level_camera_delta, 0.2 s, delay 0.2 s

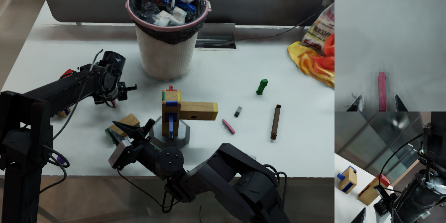R -133 597 372, -80 -22 56, 54 -67 51, 24. L -177 688 556, -11 87 48, 98 1 21, 29. Camera 716, 2 81 58, 100 -2 0

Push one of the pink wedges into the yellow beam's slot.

R500500500500500500499 L501509504500501499499
